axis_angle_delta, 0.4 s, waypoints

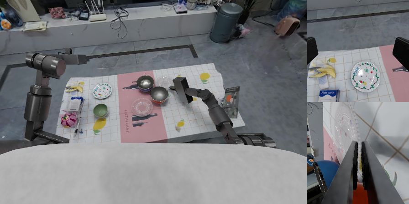R 686 -125 33, 60 47 -64, -51 -39 -77, 4. L 677 417 309, 74 1 -67, 2 -100 0, 94. Base. Camera 64 -1 884, 51 0 -86, 1 -100 0

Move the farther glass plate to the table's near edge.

right position: 0.4 -0.1 2.5; rotation: -0.35 0.90 -0.27 0.3; gripper: 0.0
left position: 0.0 0.0 0.0; rotation: -0.53 -0.74 0.41 0.2
base: 0.0 0.0 0.0
